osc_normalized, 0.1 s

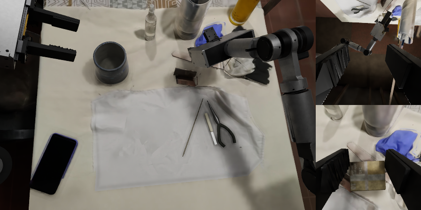R 636 -150 86, 48 19 -86, 37 -93 0, 54. L 530 166 333, -8 -92 -38, 100 -6 -7, 56. Camera 265 49 770, 28 -8 -96, -7 -100 6

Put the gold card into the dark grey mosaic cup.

[-0.011, 0.055, 0.043, 0.055, 0.001, -0.029, -0.45, 0.000, 0.000, 0.000, 0.000, 0.000, 0.000, -0.57]
